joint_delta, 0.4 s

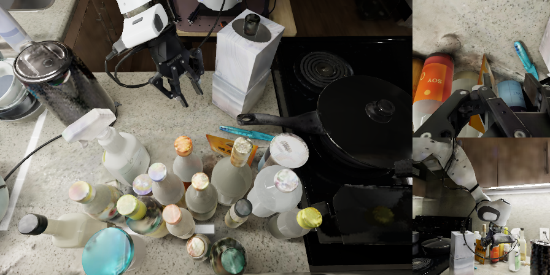R joints 18 17 -35 -122 59 136 -103, 605 -91 148, 34 37 -87, -71 71 3, 45. Camera 936 -54 592, -45 0 -90, 0 100 0

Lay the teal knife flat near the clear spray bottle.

R391649589613550312188501
